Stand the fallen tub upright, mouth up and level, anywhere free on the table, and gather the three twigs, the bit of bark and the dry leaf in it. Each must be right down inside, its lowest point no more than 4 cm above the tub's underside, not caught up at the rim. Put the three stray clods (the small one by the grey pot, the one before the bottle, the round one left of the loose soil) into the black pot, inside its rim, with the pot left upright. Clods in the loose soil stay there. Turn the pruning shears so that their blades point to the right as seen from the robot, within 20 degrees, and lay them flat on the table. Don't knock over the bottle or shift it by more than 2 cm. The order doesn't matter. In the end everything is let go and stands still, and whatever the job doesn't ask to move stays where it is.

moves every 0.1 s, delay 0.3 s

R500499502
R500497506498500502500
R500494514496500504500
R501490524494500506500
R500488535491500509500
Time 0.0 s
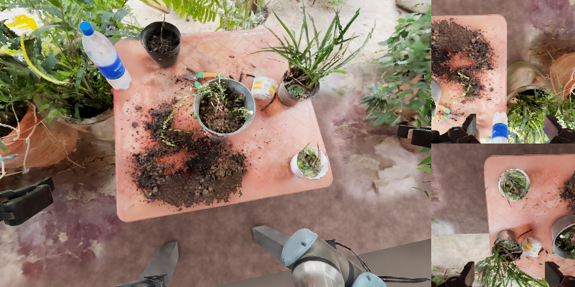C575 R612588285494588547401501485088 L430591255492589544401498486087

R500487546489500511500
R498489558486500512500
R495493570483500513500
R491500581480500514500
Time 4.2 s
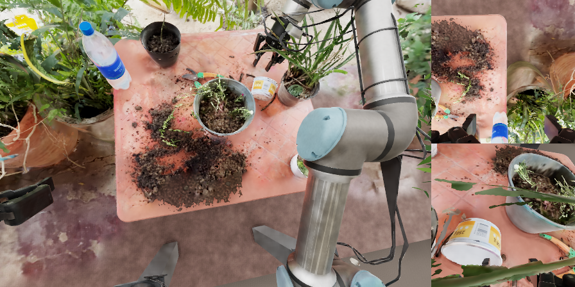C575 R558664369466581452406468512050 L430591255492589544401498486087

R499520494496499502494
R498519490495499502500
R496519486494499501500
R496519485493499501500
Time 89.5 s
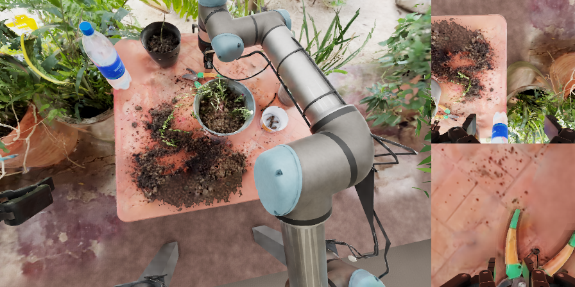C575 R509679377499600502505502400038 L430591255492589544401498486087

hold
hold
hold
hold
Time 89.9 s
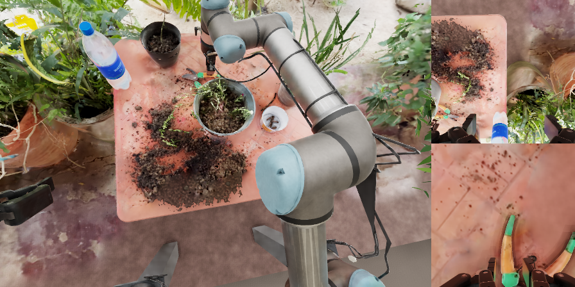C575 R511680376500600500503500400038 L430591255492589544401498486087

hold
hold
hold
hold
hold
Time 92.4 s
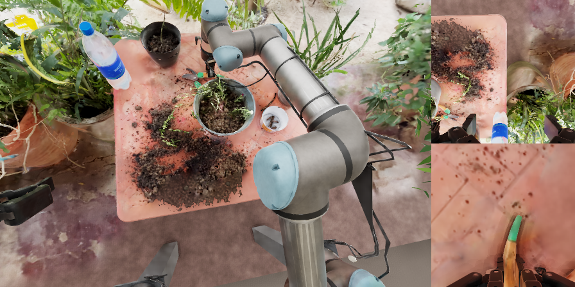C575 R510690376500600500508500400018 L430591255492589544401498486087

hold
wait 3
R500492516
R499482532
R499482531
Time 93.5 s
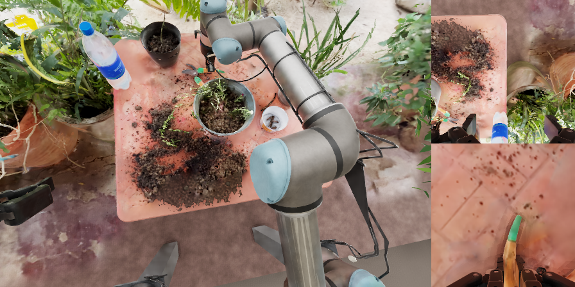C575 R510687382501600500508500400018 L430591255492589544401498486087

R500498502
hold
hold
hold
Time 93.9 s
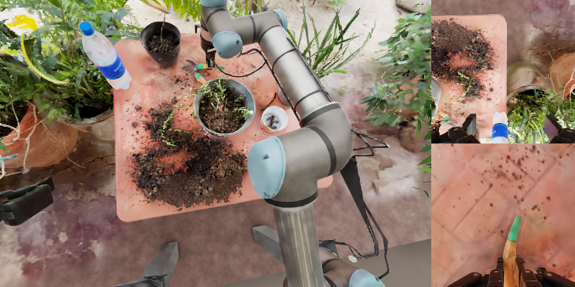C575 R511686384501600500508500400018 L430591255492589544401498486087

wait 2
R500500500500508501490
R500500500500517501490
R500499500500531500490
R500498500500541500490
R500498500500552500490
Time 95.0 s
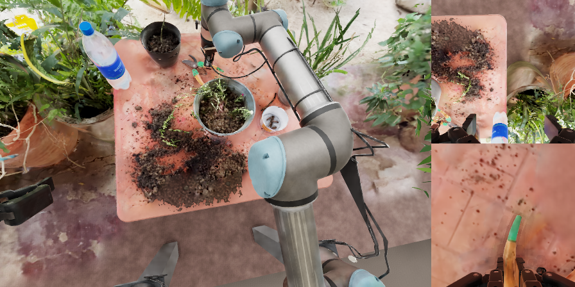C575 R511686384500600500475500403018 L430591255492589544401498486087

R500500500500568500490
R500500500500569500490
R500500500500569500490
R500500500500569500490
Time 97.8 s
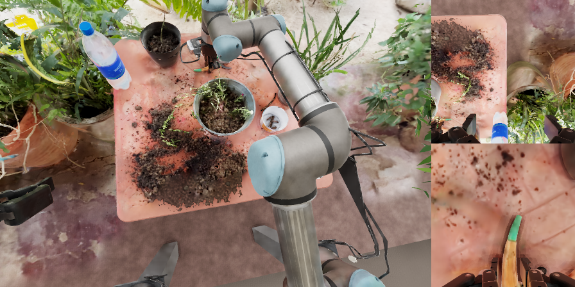C575 R511690385500600500460500592033 L430591255492589544401498486087

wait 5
R500478500
R500456500
R500457500
R500462500
R500476500
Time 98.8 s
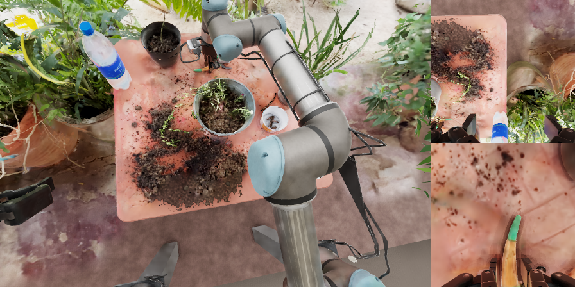C575 R511689384500600500460500592034 L430591255492589544401498486087

R500486500
R500492500
R500495500
R500497500
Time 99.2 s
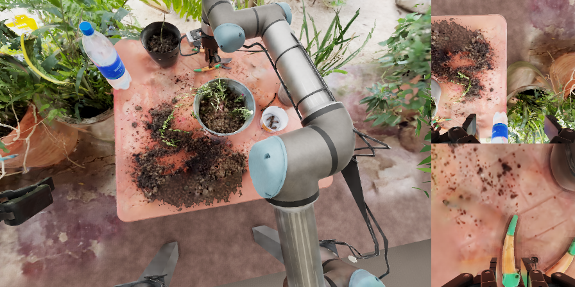C575 R511680384500600500460500592034 L430591255492589544401498486087

hold
hold
hold
hold
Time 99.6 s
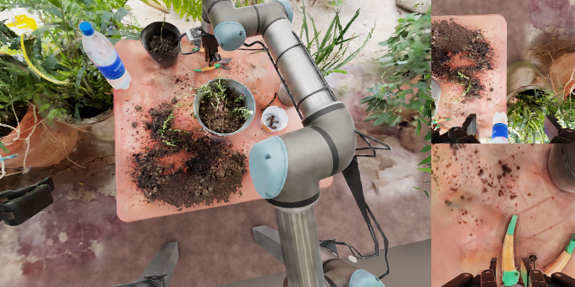C575 R511679384500600500460500592034 L430591255492589544401498486087

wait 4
R500500501
R501500502500498500500
R503501503500496500500
R506502505500493501500
R509503508500490501500
R512503511500487502500
R514503513500484502500
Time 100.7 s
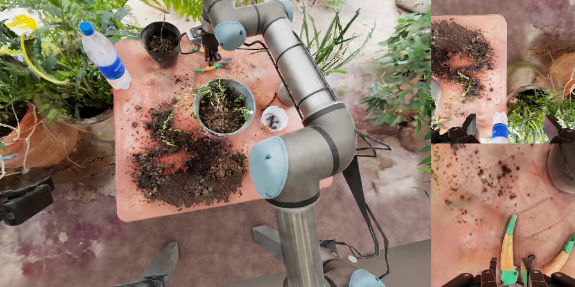C575 R511678385500600500458499591034 L430591255492589544401498486087

R517503515501481503500
R519503517501478503500
R521503519501476504500
R523503521502474504500
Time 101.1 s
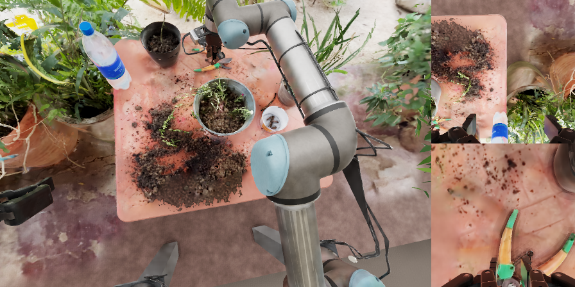C575 R513679387498600500449499586034 L430591255492589544401498486087

R526503523502472504500
R528504523503470504500
R530504524504468504500
R532504525504466504500
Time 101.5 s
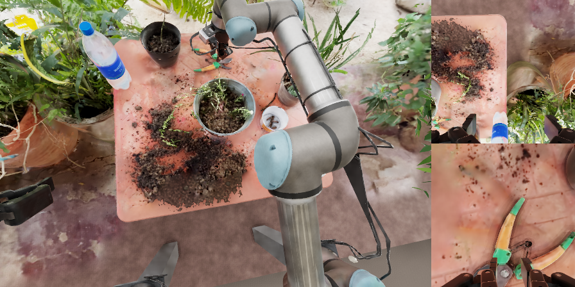C575 R518679392495600501434496575034 L430591255492589544401498486087

R533504526505465505500
R535504527506464505500
R536504527507463504500
R538503527508462504500
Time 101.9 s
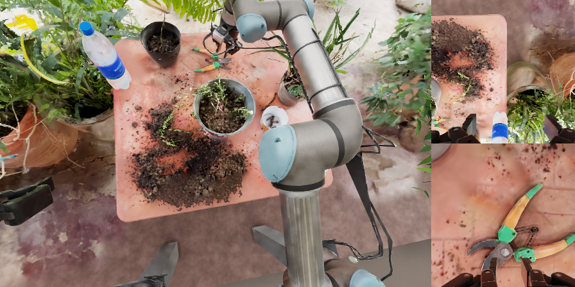C575 R525680397491600502417492555034 L430591255492589544401498486087

R539503527508461504500
R540503527509461504500
R540503527509461503500
R541503526510462503500
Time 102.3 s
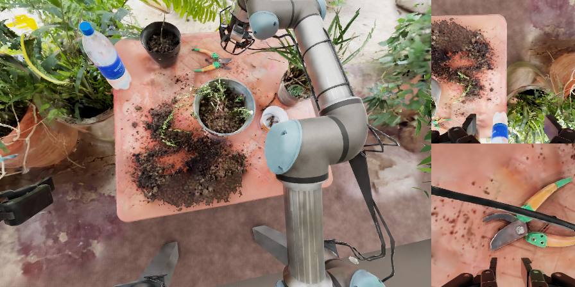C575 R533680404486599504404486526034 L430591255492589544401498486087

R541503526510462502500
R541503525511462502500
R541502524511463502500
R540502522512464502500
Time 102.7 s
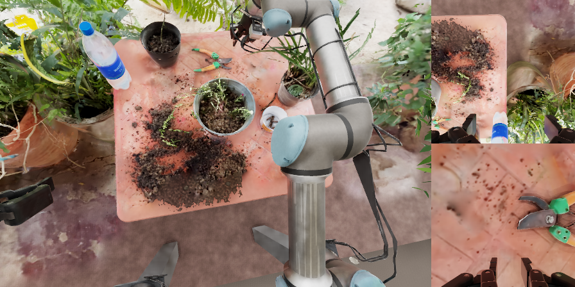C575 R542681410482598506402482493034 L430591255492589544401498486087

R540502521512465501500
R539502520512466501500
R538502519512468500500
R536502518511469500500
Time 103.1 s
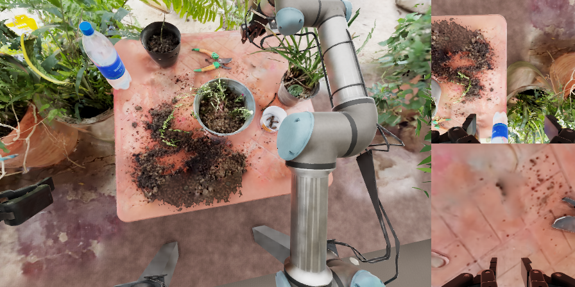C575 R552681416478597509409483461034 L430591255492589544401498486087

R535502517511471500500
R533501515510473500500
R530502513510475500500
R528501511509478499500
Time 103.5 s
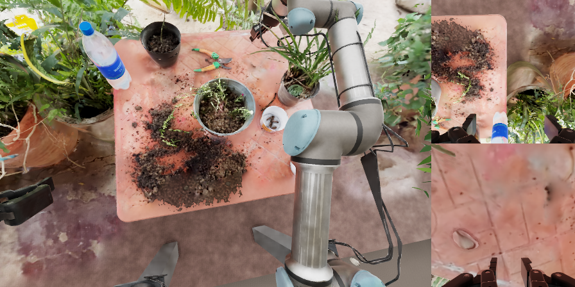C575 R561681421474596512424487436034 L430591255492589544401498486087

R525502510508480499500
R522501509507483499500
R518501508506486499500
R514501506505489500500
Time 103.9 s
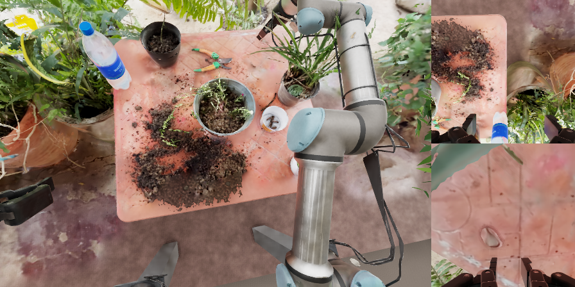C575 R568681424472595514439494421034 L430591255492589544401498486087

R510502504504492500500
R507502502502495500500
R505502501
R503500501
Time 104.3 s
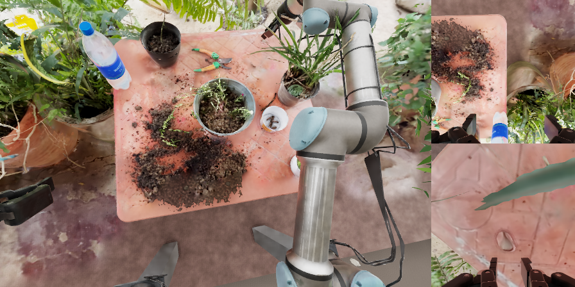C575 R572681426470594516450499414034 L430591255492589544401498486087

hold
hold
hold
hold
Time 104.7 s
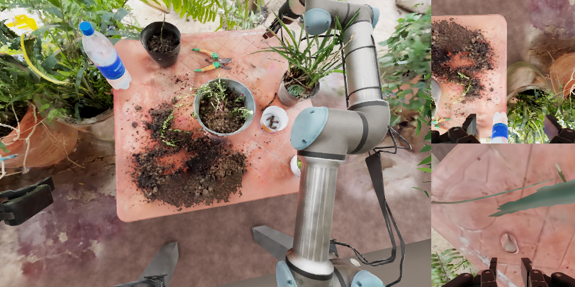C575 R574681427470594516453500412034 L430591255492589544401498486087

hold
hold
hold
hold
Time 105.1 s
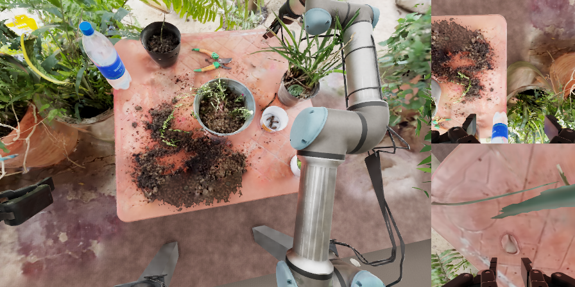C575 R574682427470594516453500412034 L430591255492589544401498486087

R499503499500500500508
R499506499500500500508
R499509499500500500508
R499508500501500500508
R499507500501500500505
R499507500
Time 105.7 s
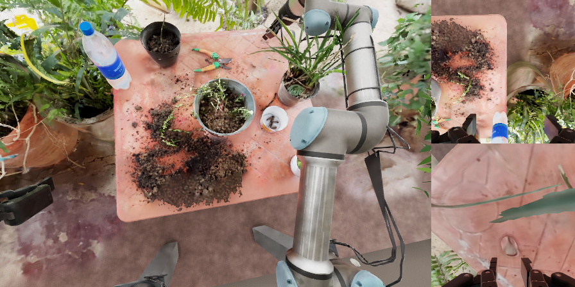C575 R574683426470594515453499412035 L430591255492589544401498486087

R499506500
R499505500
R499504501
R499503501
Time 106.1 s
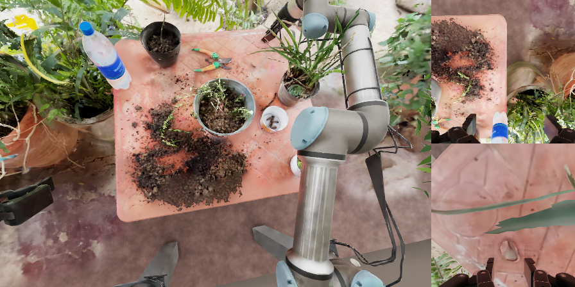C575 R574686426470594516453499412042 L430591255492589544401498486087

R499502501
R498503500
R498505500
R498505499
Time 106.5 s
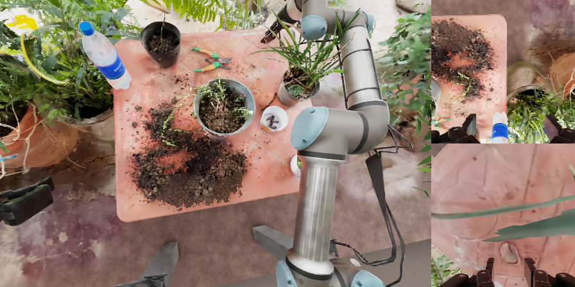C575 R574687426470594516453500412042 L430591255492589544401498486087

R498505500
R499505499
R499504500
R499505500
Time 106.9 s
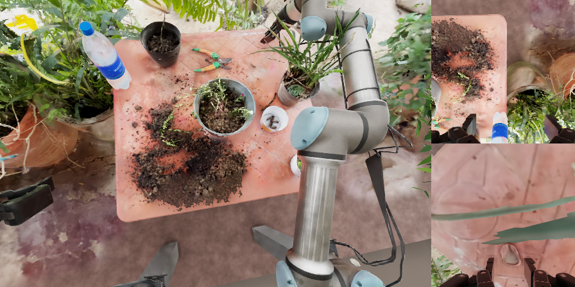C575 R574688426470594516453500412042 L430591255492589544401498486087

R499504500
R499504500
R499504500
R499504500
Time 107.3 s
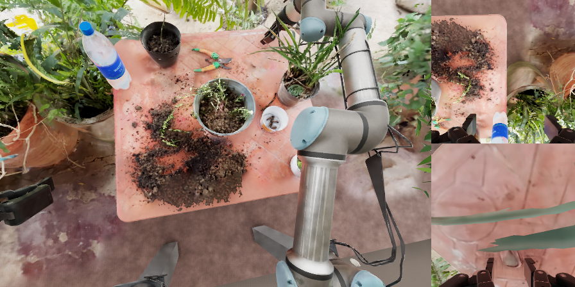C575 R574689426470594516453500412042 L430591255492589544401498486087

R499504500
R499503500
R499502499
R499502499
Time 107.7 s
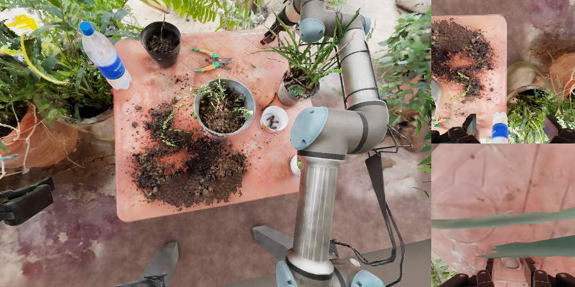C575 R574689426470594516453500412042 L430591255492589544401498486087

hold
hold
hold
hold
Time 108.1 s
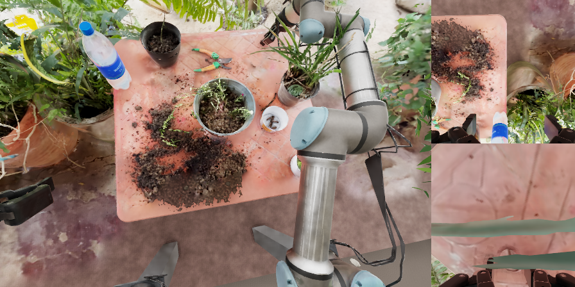C575 R574690426470594516453500412042 L430591255492589544401498486087

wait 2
R499499500
hold
R499498500500500500460
R499498500500500500460
R500498500500500500460
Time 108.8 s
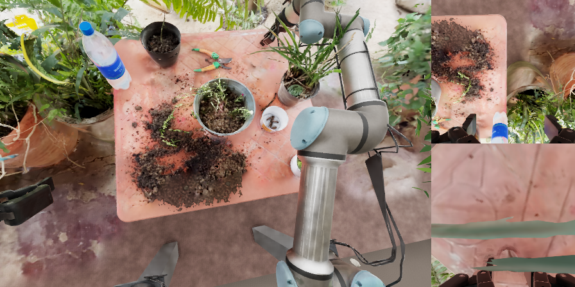C575 R574691426470594516453500412042 L430591255492589544401498486087

R500499500
R500499500500500500465
R500500500500500500476
R500500500500500500476
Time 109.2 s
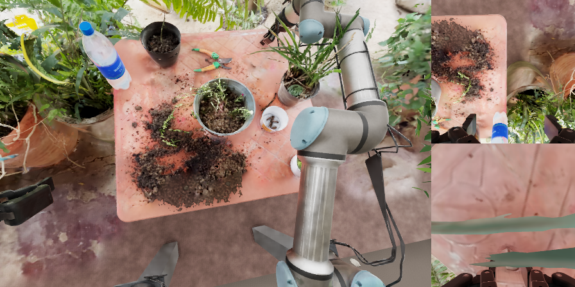C575 R573690426470594516453500412030 L430591255492589544401498486087

R500500500500500500476
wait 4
R500480494500500494490
R501460489501501488490
R501461489501501489490
R501467492501501491490
R501479495501500495490
